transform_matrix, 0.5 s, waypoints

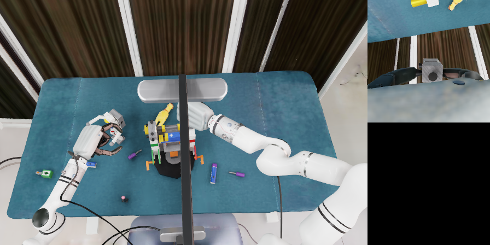R 467 -60 451, 68 -12 -72, 22 97 4, 37, tips -10 96 123, -26 125 149, -24 69 86, -40 74 74, -55 78 62. L 400 187 364, 23 -80 -55, 88 -7 47, 43, tips -12 90 127, 3 128 151, 10 72 83, 28 75 80, 45 79 71. Camera -43 0 1238, 49 -2 -87, -6 -100 -1
right matrix: -0.695 0.220 0.685 0.467 0.186 0.975 -0.125 -0.060 -0.695 0.040 -0.718 0.451; gripper: 0.037; thumb: -0.010 0.096 0.123; index: -0.026 0.125 0.149; middle: -0.024 0.069 0.086; ring: -0.040 0.074 0.074; little: -0.055 0.078 0.062
left matrix: 0.412 0.881 0.233 0.400 0.595 -0.066 -0.801 0.187 -0.690 0.469 -0.551 0.364; gripper: 0.043; thumb: -0.012 0.090 0.127; index: 0.003 0.128 0.151; middle: 0.010 0.072 0.083; ring: 0.028 0.075 0.080; little: 0.045 0.079 0.071

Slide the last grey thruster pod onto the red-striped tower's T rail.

right matrix: -0.453 0.167 0.875 0.475 0.027 0.984 -0.174 -0.122 -0.891 -0.055 -0.451 0.319; gripper: 0.000
left matrix: 0.048 0.968 0.244 0.392 0.793 0.111 -0.598 0.289 -0.607 0.223 -0.763 0.255; gripper: 0.050
